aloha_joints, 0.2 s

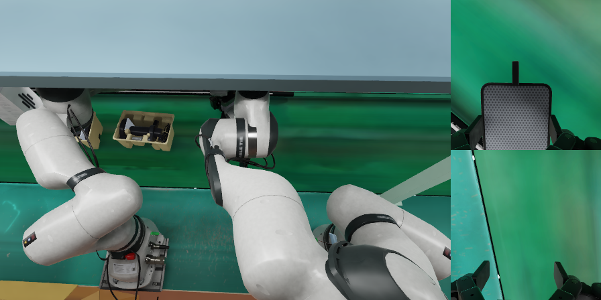R joints -33 -50 84 -150 62 121 -77, 279 -40 141, 0 0 -100, 99 -17 0, 82. L joints -143 -79 104 -105 83 113 74, 574 39 49, 5 -10 -99, -62 77 -11, 81. Camera -106 -1 931, 46 4 -89, 4 -100 -3
[-2.501, -1.373, 1.820, -1.841, 1.449, 1.971, 1.293, 0.91, -0.573, -0.869, 1.458, -2.612, 1.076, 2.108, -1.351, 0.92]

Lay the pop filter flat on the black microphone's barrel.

[-2.275, -1.363, 1.797, -2.070, 1.514, 2.117, 1.185, 0.46, -0.573, -0.869, 1.458, -2.612, 1.076, 2.108, -1.351, 0.92]
